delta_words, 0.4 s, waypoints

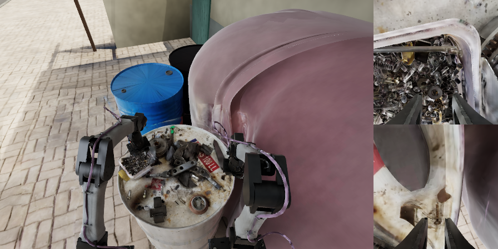R 202 792 438, 0 99 14, 99 1 -12, 14. L -243 778 540, 2 100 1, 85 -2 52, 28. Camera 834, -1 72 70, 100 2 0

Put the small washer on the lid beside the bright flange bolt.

R left 1 down 1 near 2 tipaway 0 close 1 L right 1 down 10 near 6 tipnear 2 close 1
